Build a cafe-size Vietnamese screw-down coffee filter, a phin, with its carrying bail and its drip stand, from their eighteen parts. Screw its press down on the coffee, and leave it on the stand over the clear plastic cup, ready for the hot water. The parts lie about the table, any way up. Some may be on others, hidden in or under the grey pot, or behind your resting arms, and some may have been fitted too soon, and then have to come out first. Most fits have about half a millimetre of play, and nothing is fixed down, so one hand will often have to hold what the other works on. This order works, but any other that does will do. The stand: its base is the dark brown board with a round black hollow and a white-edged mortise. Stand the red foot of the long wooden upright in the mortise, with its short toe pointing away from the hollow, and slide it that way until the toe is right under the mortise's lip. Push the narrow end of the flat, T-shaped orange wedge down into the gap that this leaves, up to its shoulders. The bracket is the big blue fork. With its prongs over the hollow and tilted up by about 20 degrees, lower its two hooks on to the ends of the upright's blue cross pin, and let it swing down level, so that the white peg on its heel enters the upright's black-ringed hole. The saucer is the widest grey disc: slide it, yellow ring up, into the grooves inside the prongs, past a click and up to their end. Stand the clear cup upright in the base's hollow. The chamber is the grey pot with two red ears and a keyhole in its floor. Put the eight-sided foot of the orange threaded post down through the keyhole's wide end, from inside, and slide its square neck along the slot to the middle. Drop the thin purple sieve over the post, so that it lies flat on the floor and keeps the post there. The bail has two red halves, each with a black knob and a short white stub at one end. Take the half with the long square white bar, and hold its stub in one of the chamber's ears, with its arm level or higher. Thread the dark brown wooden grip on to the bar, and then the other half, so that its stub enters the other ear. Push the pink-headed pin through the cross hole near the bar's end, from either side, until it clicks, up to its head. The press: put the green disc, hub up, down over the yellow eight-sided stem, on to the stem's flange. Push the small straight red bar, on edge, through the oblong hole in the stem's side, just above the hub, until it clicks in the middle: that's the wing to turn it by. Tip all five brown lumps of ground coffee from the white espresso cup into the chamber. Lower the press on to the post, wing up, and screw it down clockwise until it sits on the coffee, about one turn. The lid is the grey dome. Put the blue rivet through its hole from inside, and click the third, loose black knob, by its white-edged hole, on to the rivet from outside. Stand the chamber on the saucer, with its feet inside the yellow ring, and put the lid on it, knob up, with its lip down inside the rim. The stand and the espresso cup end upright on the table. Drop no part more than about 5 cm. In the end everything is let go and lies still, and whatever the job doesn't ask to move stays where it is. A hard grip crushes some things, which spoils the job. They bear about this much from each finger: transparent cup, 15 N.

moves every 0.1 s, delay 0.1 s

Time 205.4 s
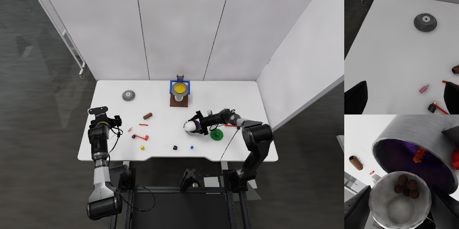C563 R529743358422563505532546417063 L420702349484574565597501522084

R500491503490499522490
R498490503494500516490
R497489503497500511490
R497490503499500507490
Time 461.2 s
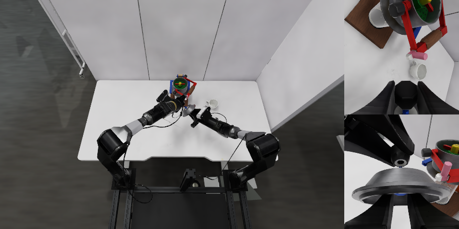C563 R522715370423519561562499578015 L514708377541570559564432536023

L501500499501500502490
L503501498502501504490
L503501498501501503490
L501504498
L501507497
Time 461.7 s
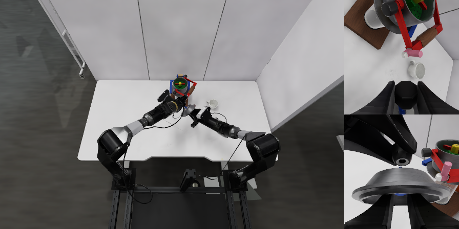C563 R522715370423519561562499578015 L516707377542568560565432532023

L503508495
L504510495
L503510495498498502490
L504511494498499502490
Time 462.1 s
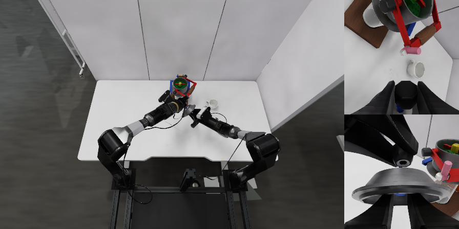C563 R522715369423520561562500578015 L517707376541568561566432532023

L505512493497499501490
R499498500 L504511493497499501490
R499498500 L504511493497499501490
R499497500 L503510494497499501490
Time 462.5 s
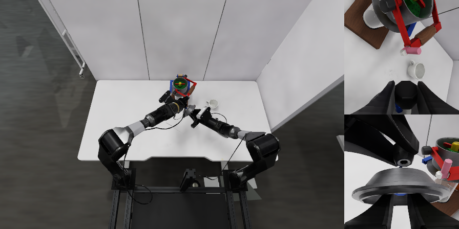C563 R522716369423520561562500578015 L517707376540568562566432532023

R499497500 L501510495496500501490
R499498500 L501510495496500501490
R499498500 L502510495497500501490
R499497500 L502510495497499500490
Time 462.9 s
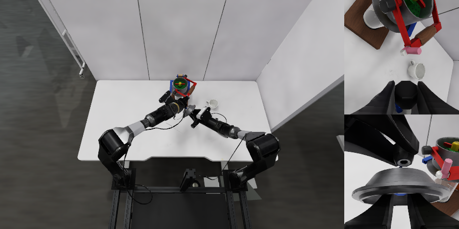C563 R522716369423520561562500578015 L517707376540568561566432532023

R499497500 L502510495497499500490
R500498500 L502510495496499500490
R500498500 L502509495497500501490
R499498500 L501509496
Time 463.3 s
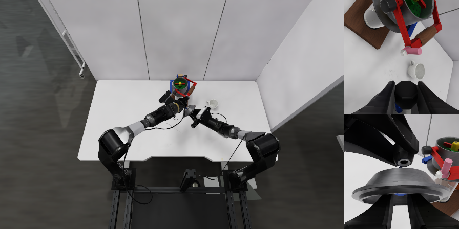C563 R522716369424521561562500578015 L517707376540568561566432532023

R499498501 L501508496
R499497501 L501506496
R499496501 L500500500500500500490
R500496501 L500500500
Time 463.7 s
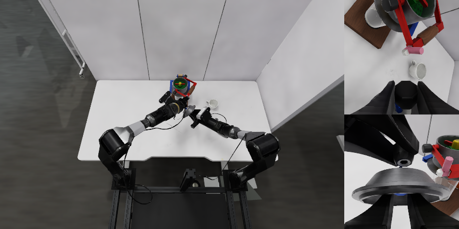C563 R522716369424521561562500578015 L517708376540568561566432533023

R500496501
R500496501
R500496501 L499501500499501499490
R500497501 L497503500
R500497501 L496505499499502498490
R500497501 L496507498498503498490
R500497501 L497505498499503498490
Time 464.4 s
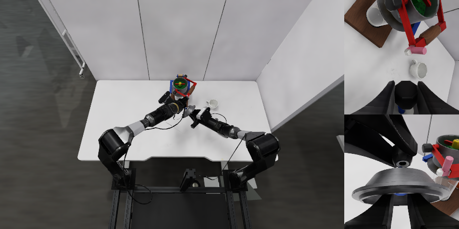C563 R522716369424521561562500578015 L516710376541570559565432534023

R500497500 L499502500
L495500504
L495499505
L495499506
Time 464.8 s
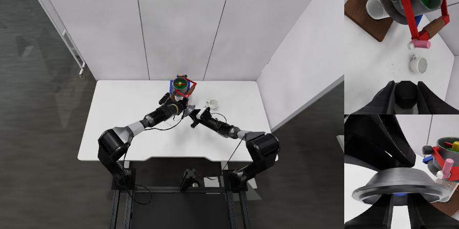C563 R522716369423520561562500578015 L517711375544569557564431534023

L495499506
L496498505
L498498505
L497497505
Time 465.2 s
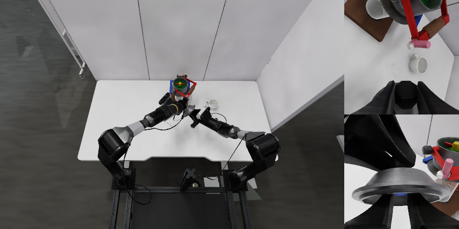C563 R522716369423520561562500578015 L517711375545569557564431534023

L497496504
L497496504
L496496503
L496496502
L496496502
L494497503
L493498503
L494499503
L494500504
L494499504
L494499505
L494499505
L494499505
L497499503
L499500501
L499501501
L501501499
L503502498
L502503498
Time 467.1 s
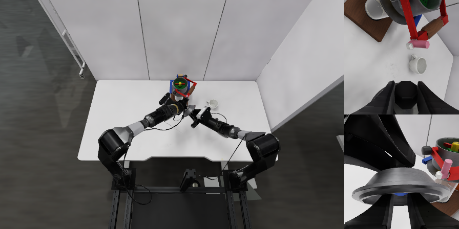C563 R522715369423520561562500578015 L518710375544568558563430534023

L502502498
L501502499
L499502500
hold
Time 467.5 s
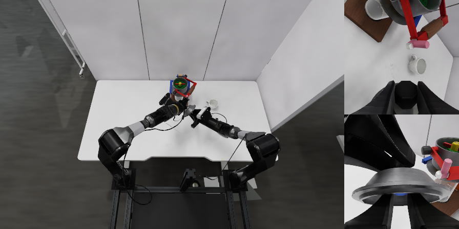C563 R522716369423520561562500578015 L518710375544568558563430534023

hold
hold
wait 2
R499499500 L502501498
L504500497500501499490
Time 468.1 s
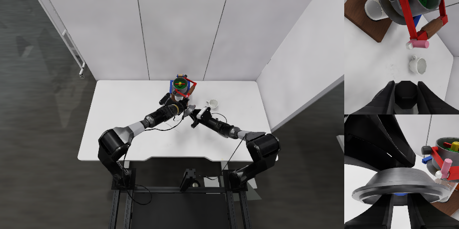C563 R522716369423520561562500578015 L518710375544568558564431533023

R499496500501500501490 L506501495
R498494500502500502490 L507503494
R498493501 L508503493499501499490
R498491501502499503490 L510504492
R497490501502499503490 L511504492
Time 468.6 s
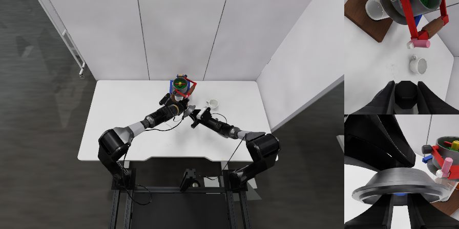C563 R522716369424521561562500578015 L518711374544568559564431533023

R497489501503499503490 L512504491
R497489501503499503490 L511504491
R497489501503499503490 L511504491498502499490
R497489501503499503490 L511504491498502499490
